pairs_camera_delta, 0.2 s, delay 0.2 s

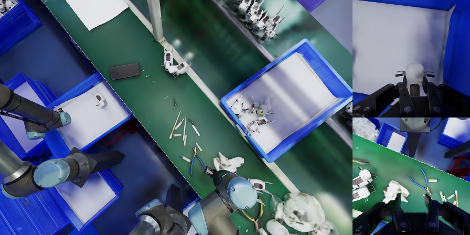R 172 248 774, -1 15 99, -88 -48 6, 59. L -791 3 1223, -1 15 99, -75 66 -11, 37. Camera 1014, 1 -15 -99

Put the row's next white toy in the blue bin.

R: position x=+0 y=+0 z=+0 grip=+1 | L: position x=+0 y=+6 z=+10 rotation rx=-0.1 ry=+0.0 rz=+0.0 grip=-36
